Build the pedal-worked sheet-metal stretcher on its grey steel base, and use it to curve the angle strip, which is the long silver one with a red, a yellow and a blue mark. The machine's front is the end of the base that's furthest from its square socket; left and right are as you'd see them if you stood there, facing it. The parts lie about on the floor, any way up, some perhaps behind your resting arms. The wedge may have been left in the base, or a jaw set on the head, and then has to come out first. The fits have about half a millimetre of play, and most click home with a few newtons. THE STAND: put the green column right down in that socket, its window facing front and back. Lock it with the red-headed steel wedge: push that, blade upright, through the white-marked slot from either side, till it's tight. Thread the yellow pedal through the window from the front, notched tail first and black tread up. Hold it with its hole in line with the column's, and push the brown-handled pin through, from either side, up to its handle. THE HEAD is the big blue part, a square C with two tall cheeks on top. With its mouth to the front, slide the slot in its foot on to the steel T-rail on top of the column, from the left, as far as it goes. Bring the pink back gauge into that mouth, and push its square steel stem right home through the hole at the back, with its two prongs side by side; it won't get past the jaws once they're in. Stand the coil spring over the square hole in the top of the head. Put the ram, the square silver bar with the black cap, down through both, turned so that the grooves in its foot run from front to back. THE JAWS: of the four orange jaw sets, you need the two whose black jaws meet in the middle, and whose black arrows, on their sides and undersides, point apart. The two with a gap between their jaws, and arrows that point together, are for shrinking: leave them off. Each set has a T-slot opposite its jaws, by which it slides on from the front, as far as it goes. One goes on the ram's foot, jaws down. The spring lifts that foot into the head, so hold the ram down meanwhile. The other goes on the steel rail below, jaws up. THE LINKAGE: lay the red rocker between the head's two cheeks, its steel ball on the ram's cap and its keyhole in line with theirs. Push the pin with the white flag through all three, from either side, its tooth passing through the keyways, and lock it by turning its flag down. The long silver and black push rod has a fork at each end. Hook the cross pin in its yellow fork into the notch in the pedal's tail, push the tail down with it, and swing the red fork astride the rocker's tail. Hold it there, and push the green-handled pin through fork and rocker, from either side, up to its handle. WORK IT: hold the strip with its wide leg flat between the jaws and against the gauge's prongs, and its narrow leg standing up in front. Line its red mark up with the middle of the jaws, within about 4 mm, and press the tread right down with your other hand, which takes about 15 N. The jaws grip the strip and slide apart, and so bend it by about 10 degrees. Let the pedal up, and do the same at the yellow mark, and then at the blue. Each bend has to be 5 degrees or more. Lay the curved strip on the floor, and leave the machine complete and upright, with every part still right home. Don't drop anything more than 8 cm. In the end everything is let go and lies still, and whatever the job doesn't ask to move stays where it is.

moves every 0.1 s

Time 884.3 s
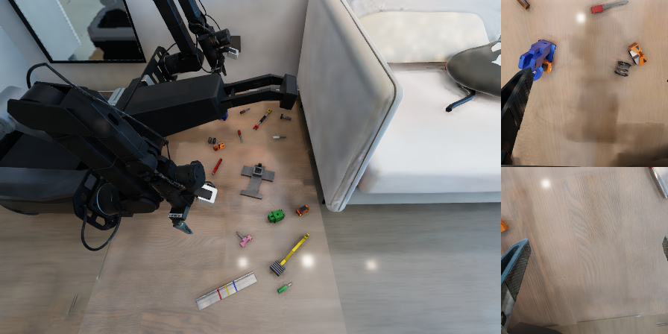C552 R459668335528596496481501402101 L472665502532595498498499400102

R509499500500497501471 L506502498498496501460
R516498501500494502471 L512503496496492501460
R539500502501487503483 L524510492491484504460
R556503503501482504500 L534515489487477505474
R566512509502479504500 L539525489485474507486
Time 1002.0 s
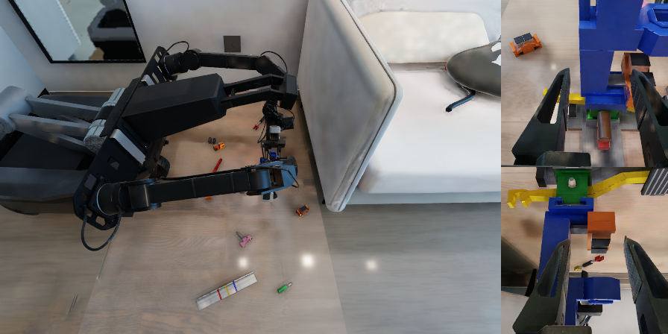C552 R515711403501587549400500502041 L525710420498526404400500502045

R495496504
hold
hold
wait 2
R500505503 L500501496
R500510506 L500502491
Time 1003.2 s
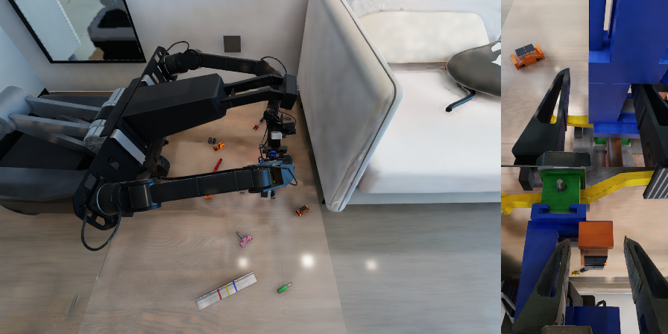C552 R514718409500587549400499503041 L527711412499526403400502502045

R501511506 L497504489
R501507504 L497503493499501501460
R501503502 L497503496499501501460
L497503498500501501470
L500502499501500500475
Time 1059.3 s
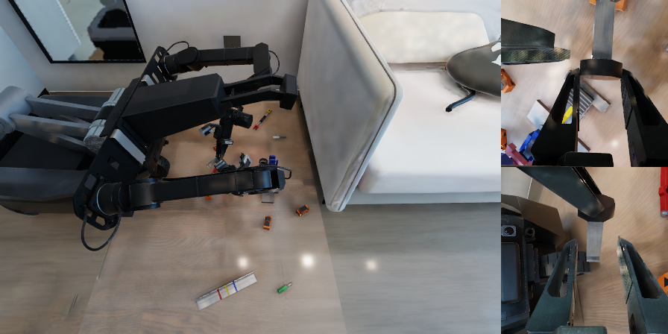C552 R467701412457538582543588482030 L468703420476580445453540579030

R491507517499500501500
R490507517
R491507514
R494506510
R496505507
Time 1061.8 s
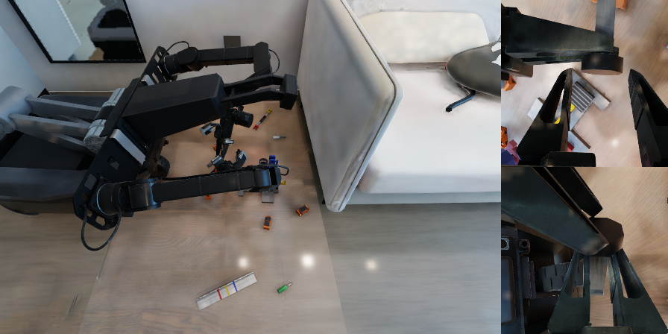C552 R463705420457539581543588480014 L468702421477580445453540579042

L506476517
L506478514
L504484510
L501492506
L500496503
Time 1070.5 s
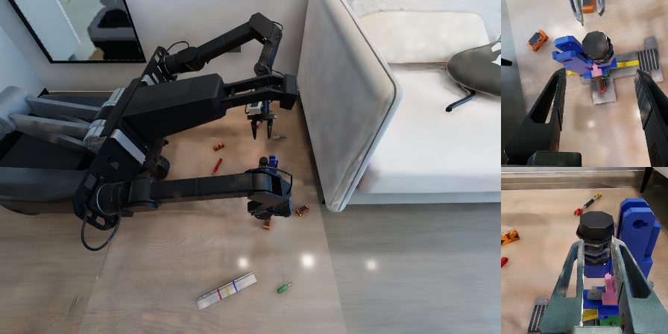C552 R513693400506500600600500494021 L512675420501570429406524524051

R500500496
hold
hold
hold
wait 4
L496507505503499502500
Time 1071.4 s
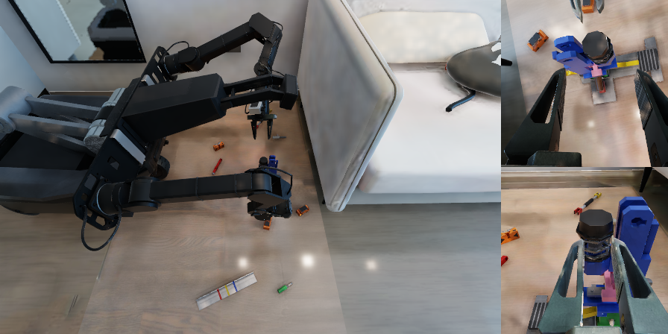C552 R513693400506501600600500494021 L512675420501571429406524523051

L493514510506497504500
L484529525514492507500
L477541537520488510500
L469546547523486511500
L468545551523485510500
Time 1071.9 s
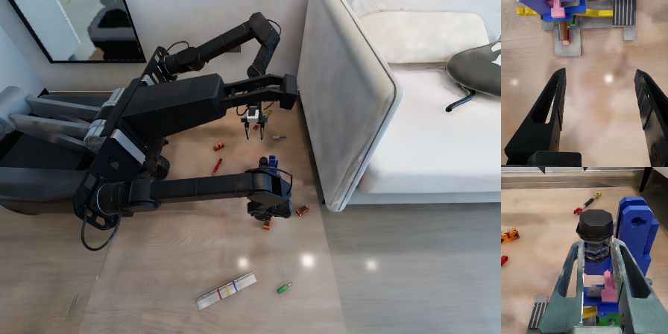C552 R513693400506501600600500494021 L504690435502587450400507507051

L466539556524485509500
L466535560524485508500
L469528556523485507500
L470525552522485506500
L479526523516489504500
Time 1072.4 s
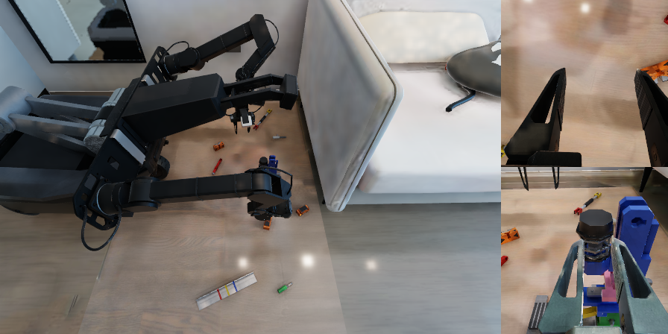C552 R513693400506501600600500494021 L491705460500599486402498480051

L485529499512493504500
L492533467507496504500
L496533447503499503500
L490531434501500502500
L484529433
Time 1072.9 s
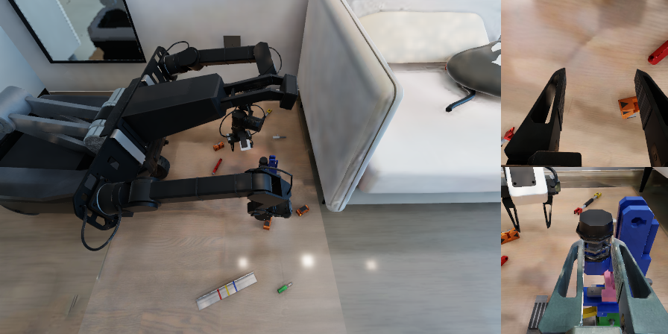C552 R513693400506501600600500494021 L487720442497600497404496473051

L476525433501501502500
L472521435
L467516436
L462513437500501500500
L456509442501502499500
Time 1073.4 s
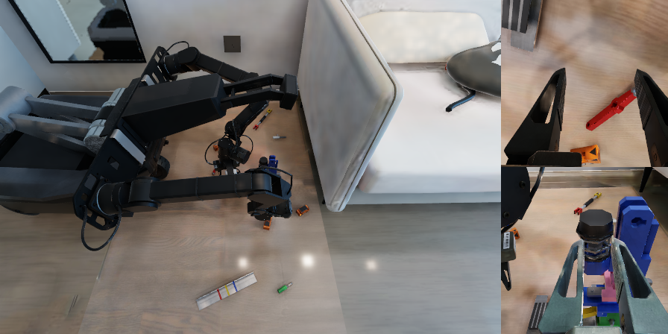C552 R513693400506501600600500494021 L472729413496600498404496473051

L454506445
L458503455
L464500464500501499500
L476499477
L484498485
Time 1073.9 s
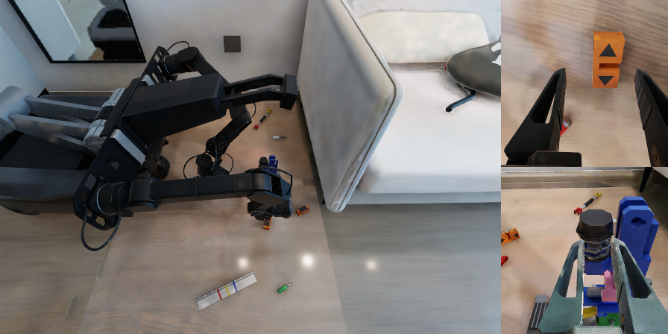C552 R513693400506501600600500494021 L455730396497600499403497475051

L493499494
L498500498
hold
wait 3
L499504499
L498509499
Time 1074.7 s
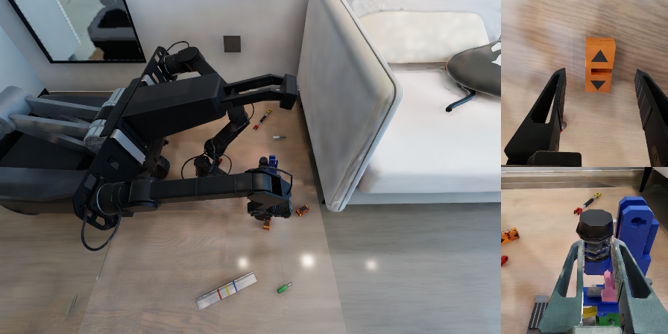C552 R513693400506501600600500494021 L454730394497600499403497474051

L498519499
L498527500
L500527501
L500522501
L501514500
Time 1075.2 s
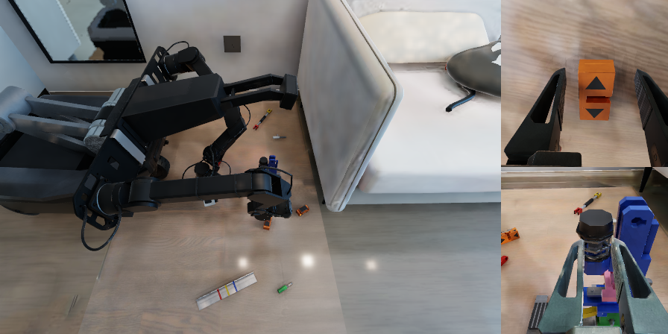C552 R513693400506501600600500494021 L453740394497600499403497475051

L501511500
L501507501499500500460
L501504501499500500460
L501501501500499500463
L500501501500500500475
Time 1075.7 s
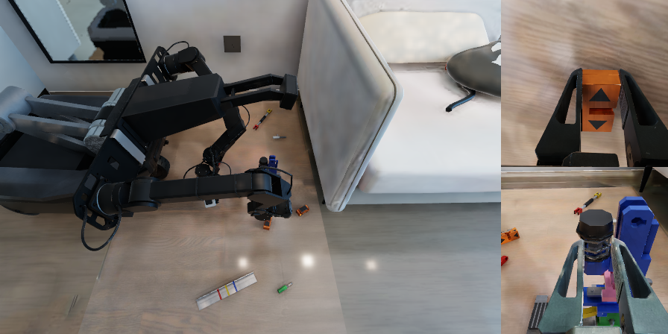C552 R513693400506501600600500494021 L453742393498600498403497474026

L501501501500500500475
L500501501500500500475
hold
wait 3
L500495501
L500489501
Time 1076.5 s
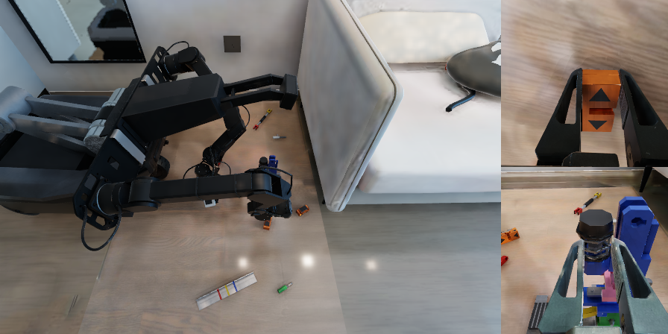C552 R513693400506501600600500494021 L453741394497600498403497474026

L503477502500495501490
L510467503499488500490
L517469503498482500490
L519479506498477501490
L521488511498472501490
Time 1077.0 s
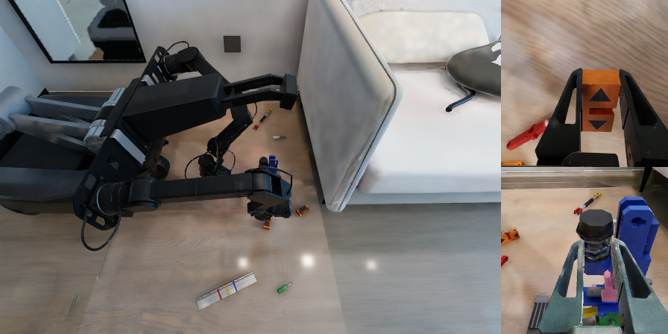C552 R513693400506500600600500494021 L457732397496600497415494448026

L523491515498469502490
L524491518498467502490
L524490518498467502490
R500501500495501501521 L522489518498467502490
R500502500491502503522 L520489519499468503490
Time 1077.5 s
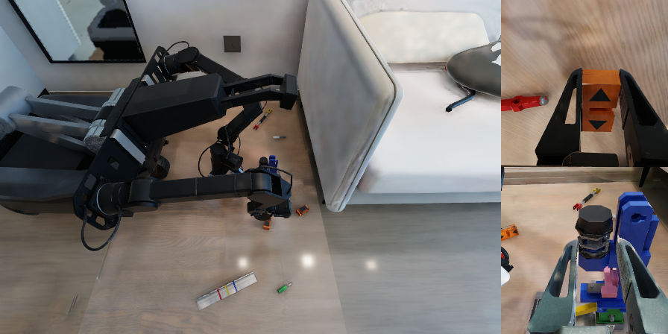C552 R513693399507505600600501493035 L467728406494599491458490410026

R496503496481504505513 L519489520499468503490
R490505493473505507500 L520488520498467503490
R478505497474502506500 L518487521498467504490
R469508504477499503500 L517486521498468504490
R461510515484495501500 L517486518498468504490
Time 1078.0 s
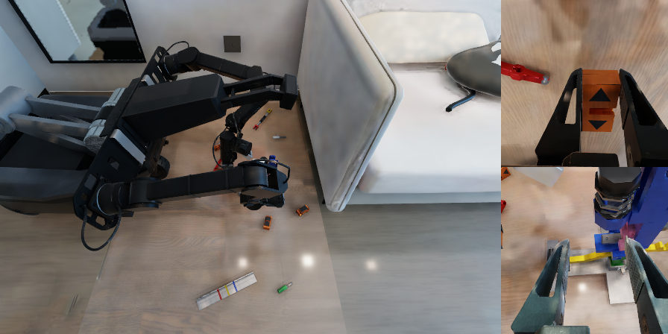C552 R506699398510547588599503486042 L475723416494599486516487402026

R460508523490493498500 L517487515498467504490
R470505520495494498500 L518487512498467505490
R477503514497495500500 L519487509497468505490
R490501506 L520488506497468504490
R496500503 L520489504497468505490
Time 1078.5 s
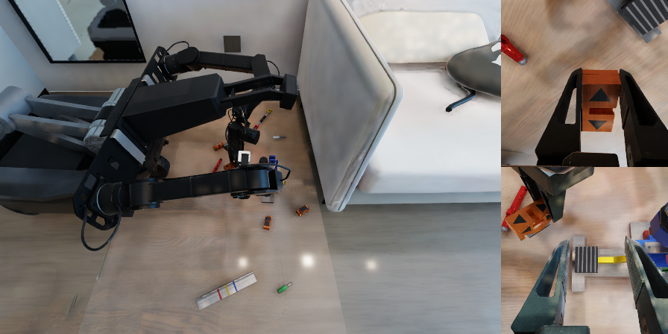C552 R496701404505554584600501493042 L483718421495598479569488429026

R498501502 L520489501497468506490
R498501501 L522488499497468506490
R498501501 L522488498496469506490
L523488498496469505490
L520489499497475504490
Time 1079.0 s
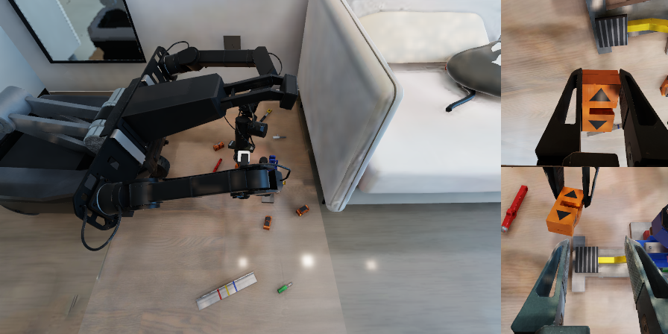C552 R495701404505554584600501493042 L491713422497596472597496475026

L516490499497480504490
L512493499497486503490
L509495499498491502490
L506497499499495501490
L504497498
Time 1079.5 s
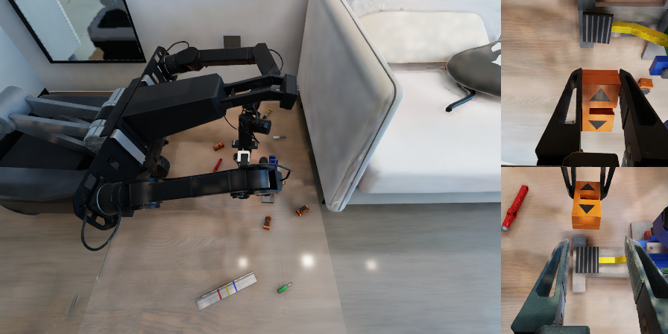C552 R495701404505554584600501493042 L494711422497595470600501492026

L504498498
L503498498
L504498498
L503498498
L503498498
L501498499
hold
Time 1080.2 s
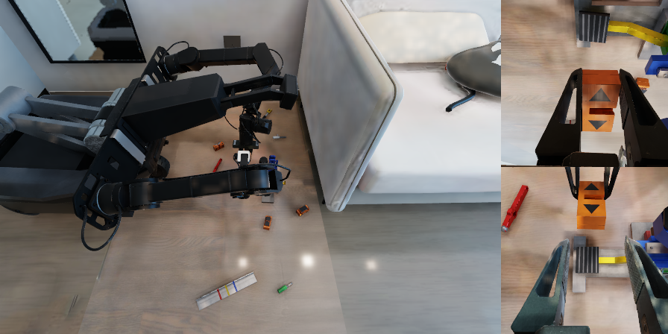C552 R495701404505554584600501493042 L496711422498595469600500494026

hold
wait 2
R500502504
R499503508499501500500
R499507514
R499508518499501501500
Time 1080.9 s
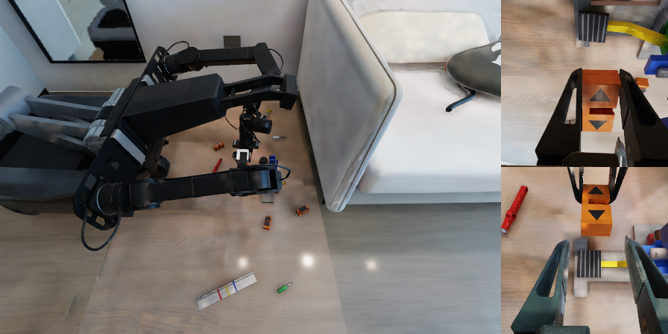C552 R494703408505555583600500493042 L496711422498595469600500494026

R500510517
R502508516
R504507512
R503505509
R503503505500501500460
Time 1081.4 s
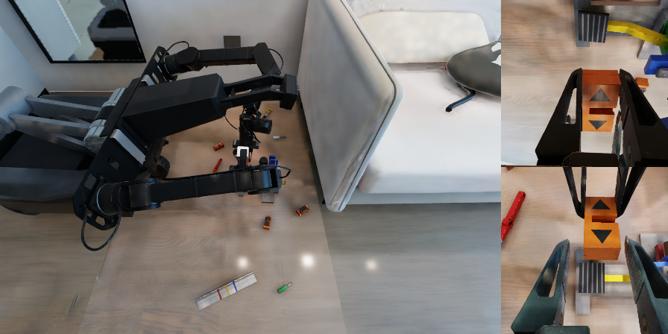C552 R494706413505556583600501493035 L495711422498595469600500494026

R503501502500501500460
R502500501500500500472
R502499500500500501475
R502499500500500501475
R501499500500501500476
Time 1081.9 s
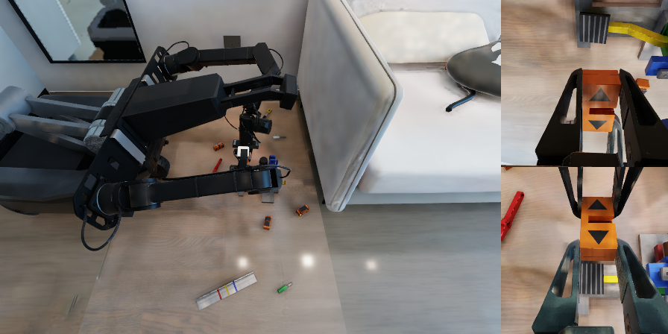C552 R495707414505556583600501493026 L495711422498595470600501494026

hold
hold
hold
hold
L501500499500500500514
L500500499500500500513
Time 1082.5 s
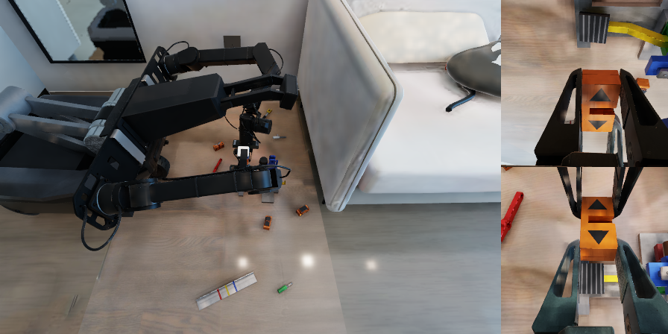C552 R495707414506556583600501492026 L495711422498595470600500494032

L499500500500500500511
hold
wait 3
L500496502
L500491503
L501480506
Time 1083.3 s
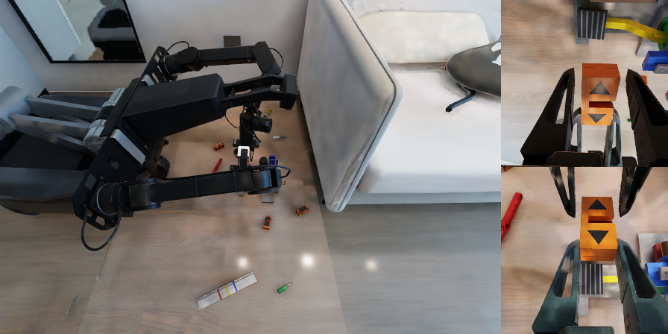C552 R495706414506556583600501492026 L496709422498595469600500494038

L501472509
L501475508
L501482506
L499492504
L499497502
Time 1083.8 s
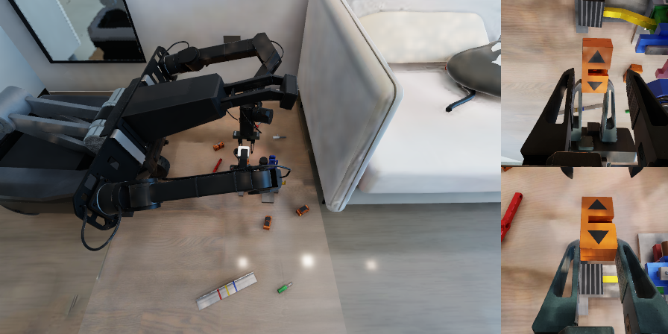C552 R495706414506556583600501492026 L496700424498595469600500494038

hold
hold
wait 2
R503503499504500500490 L501504510501500500463
R505505499507499500490 L502508518502500500463
R511513490512500499490 L504516540504498501477
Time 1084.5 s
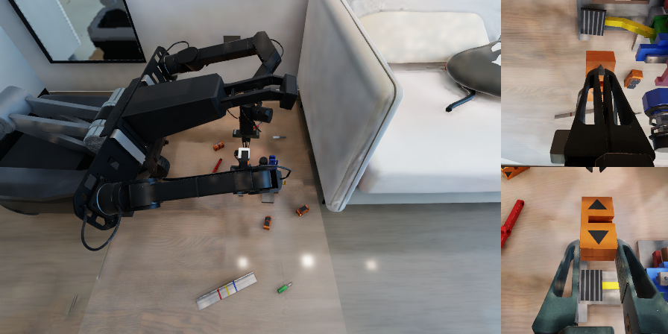C552 R496706414505548588600502493026 L496702429497595470600501494002

R515516484518500499490 L506522557506497501500
R518518477516500499490 L505520572508496500500
R519515477514500498490 L502516575508496500500
R520509485508500498490 L499507566506496500500
R520506492 L499501556504497499500
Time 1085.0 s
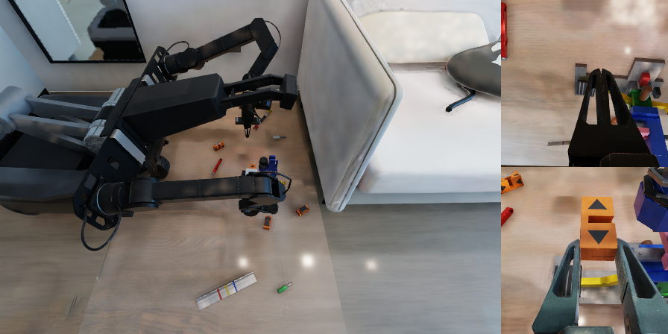C552 R503712406505527596600501495026 L497709459498598478600502501000

R515500497 L505496519497501499500
R512499499 L511494489491503499500
R508498499 L519488454483505498500
R505499499 L521483438480507497500
R502499499 L519477430478508498500
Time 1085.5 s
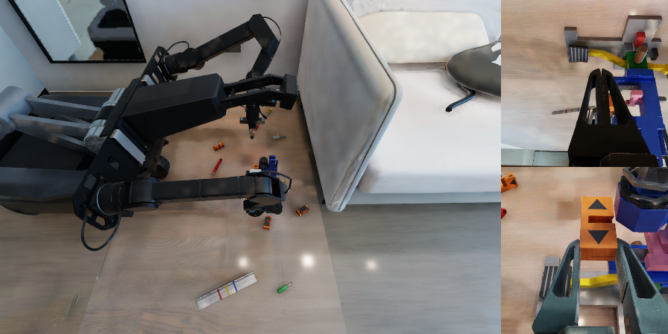C552 R506712406505526596600501495026 L503703446498591458600499494000

R502499499 L517473431478508498500
R502499499 L515467434479507497500
R502499499 L514464437479507497500
R502500499 L513466442480511493500
L515471447482514489500
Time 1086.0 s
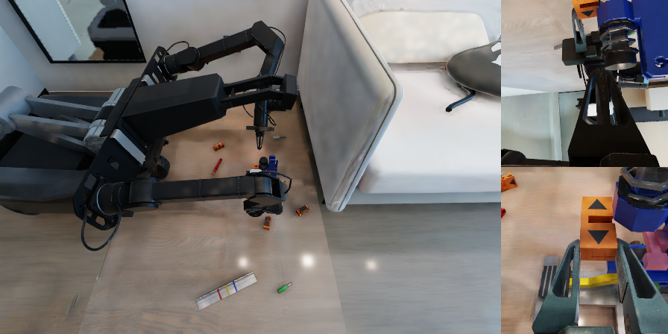C552 R506711405505526596600501495026 L510687417494571430597487479000

L511487462487513489500
L509501475491511489500
L504510489497506494500
L501513497
L500508500
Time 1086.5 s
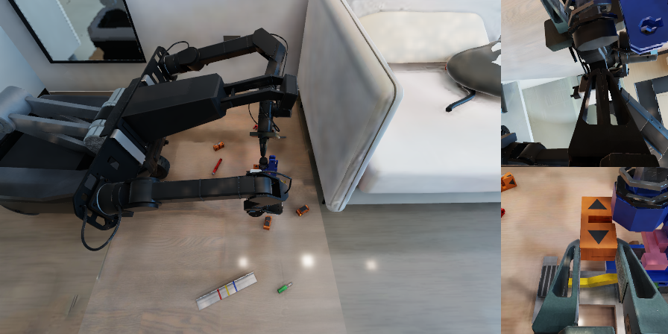C552 R506711405505526596600501495026 L512687408493564424592474470000

L501505500
L501503499
L501502499
L500503500
L500502500
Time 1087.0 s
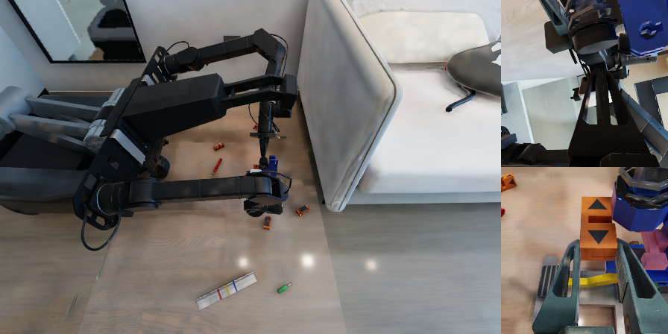C552 R506711405505526596600501495026 L513687408493564424592474470000

L500502500
hold
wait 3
L500504500
L501507501
L500510502501500500500
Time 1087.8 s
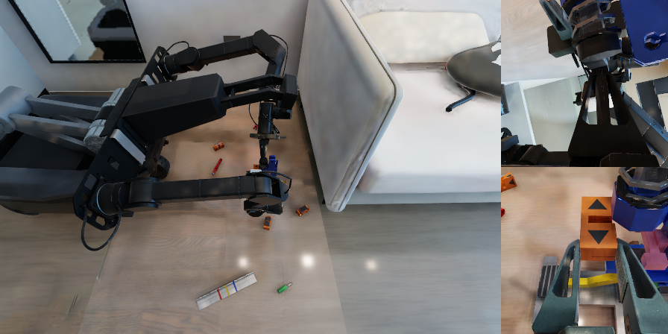C552 R506711405505526596600501495026 L512689408492564424592474469000

L500511503502500500500
L499511503
L498511503502500500500
R501500500 L497514504504500500500
R501500499501501500490 L497517504504500500500
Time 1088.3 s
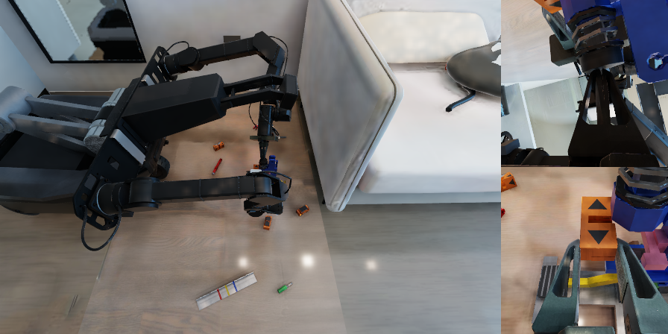C552 R507711405505526597600500495026 L512692408492564424592474469000

R501500499 L497518505505500501500
R501501499 L496519506505501501500
L496516507505501501500
L496515507506501501500
L496514507506500500500
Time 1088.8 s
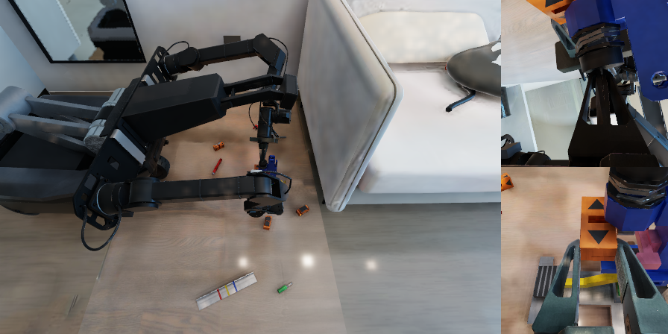C552 R507711405506525597600499494026 L512694408492565424591475468000

L496513507506500500500
L497513507506500500500
L496513507506500501500
L497513507506500500500
L497513507505500500500
L497513507506500500500
L496513507506500501500
R499501500 L497513507506500501500
L497513507506500500500
R499501500499500500490 L497513507506500500500
R500500499 L497513507506500500500
R501500499 L497513507506500500500
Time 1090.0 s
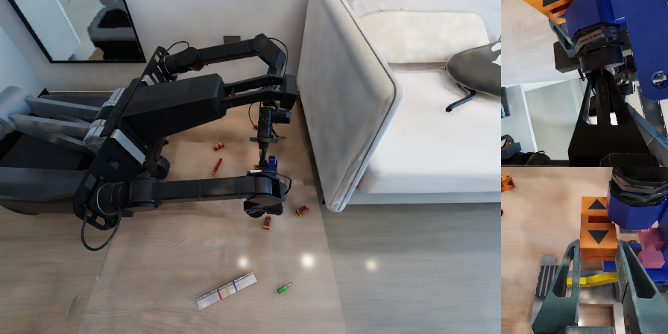C552 R507711405506525597600500494026 L512694408492565424591475469000

R503500499 L497513507506500500500
R504500499 L497513507506500501500
R504500500 L497513507506500501500
R505500500 L497513507506500500500
R506499500 L496513507505500500500
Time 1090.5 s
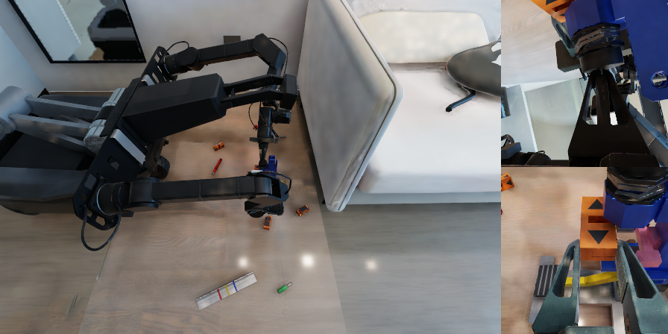C552 R508712405506526597600501494026 L512694408492565424591475469000

R506499500499500498490 L497513507506500500500
R506499500 L497513507506500500500
R504499500 L497513507506500500500
R503499500 L497513507506500501500
R502499500 L497513507506500501500
R502499500 L497513507506500500500
R502499500 L496513507506501500500
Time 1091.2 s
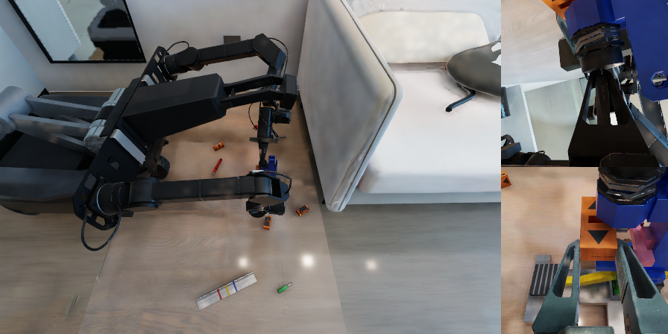C552 R509712405506526596600500494026 L512694408492565424591475469000

L497513507506500500500
L497513507506500500500
L497513507506500500500
L497513507506500500500
L497513507506500500500
R504500500 L497513507506500501500
R508500499 L496513507506501501500
R509500499 L497513507506500500500
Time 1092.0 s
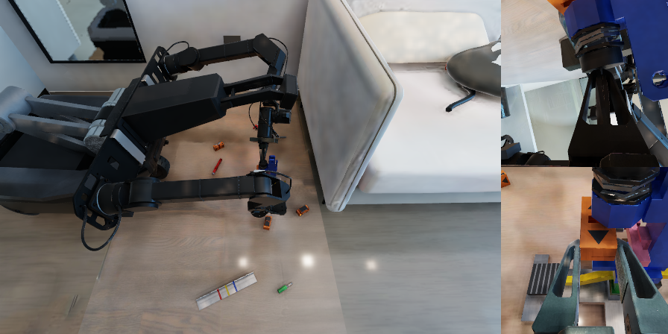C552 R510712405505527596600501494026 L512694408492565424591475469000

R510499499 L496513507506500500500
R510499499 L496513507506500501500
R507499499500501498490 L495513507506501501500
R506499499 L497513507505500500500
R507498499 L496513507505500500500
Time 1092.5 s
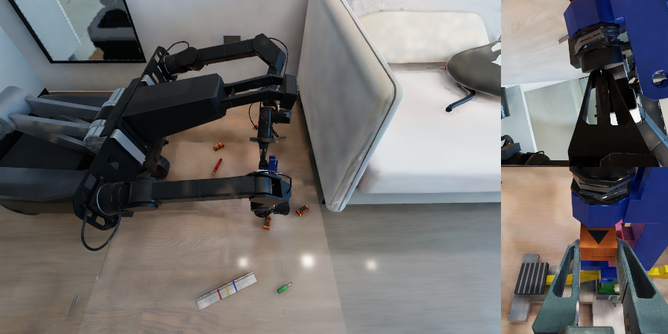C552 R513712405506527596600499494026 L512694408492565424591474469000

R505499499 L496513507506500501500
R505499499 L495513507506501501500
R504499499 L496513507506501500500
R504499499 L496513507506500501500
R504499499 L497513507506500501500
R504499499 L496513507506500500500
R504499500 L496514507506500500500
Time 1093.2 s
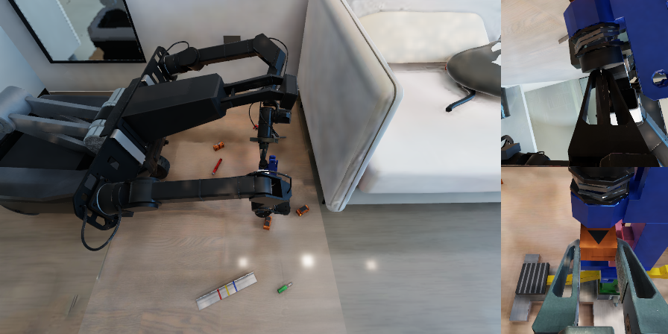C552 R513712404506527596600500494026 L513694408492565424591474469000

R504499500 L496514507506500501500
R504499500 L495513507506501501500
R504499500 L496513507506501501500
R500500500 L496513507506500501500
R496501500500500501490 L496513507505500500500
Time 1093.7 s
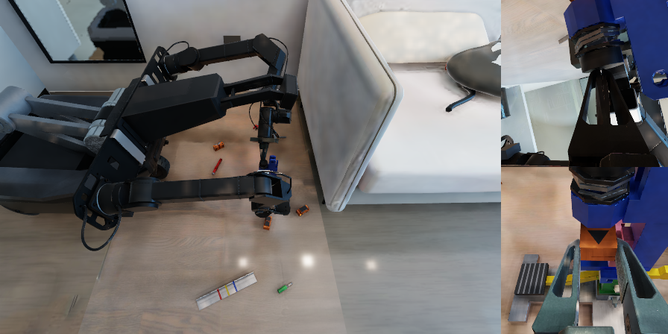C552 R514712405506527596600499494026 L513694408492565424591474469000

R496501500500499501514 L496513507505500500500
R496501500500499502509 L495514507506500501500
R496501500500499502507 L495513507506501501500
R492502501500499503500 L496513507506501501500
R492502501500499503500 L496513507506500501500
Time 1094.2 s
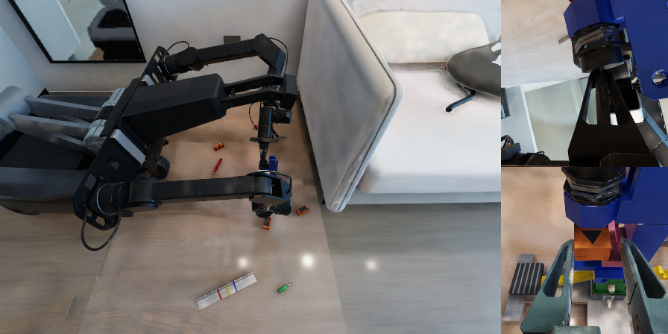C552 R515711404507526596600497493035 L513694408492565424591474469000

R492502501500499503500 L496513507505500501500
R492501496500499503500 L497511506504500500500
R493500492 L497509504504500500500
R495497482 L498505503503500500500
R496494476 L499500503
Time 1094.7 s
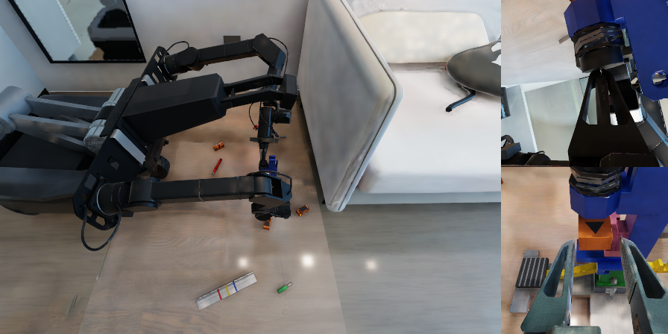C552 R514710400506525596600498494034 L513694408492565424591474468000

R496496478 L500496501501499500500
R495498485 L502493500499499500500
R495499493 L501496500
R495500498 L502498500500499499500
R496500500 L501493500
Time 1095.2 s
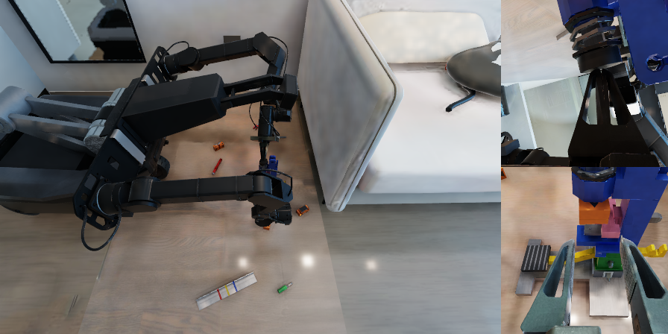C552 R514709395507526596600498494034 L513692408493564423591473469000

R496501500 L501487501
R497501500 L499483501
R497501500 L501479500
R497501500 L500486500
R498501500 L499493500
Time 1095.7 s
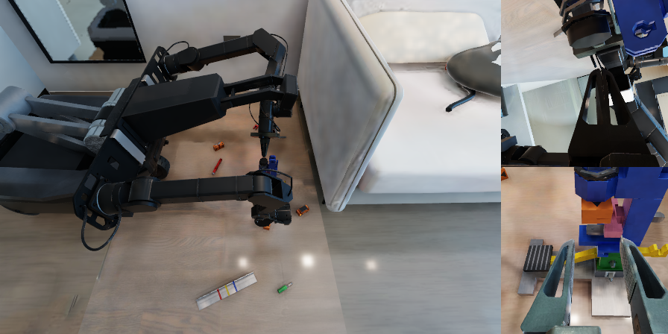C552 R513709395506526596600499494034 L513687408494564424591472470000

L499497501
L499497501
L499497501
hold
hold
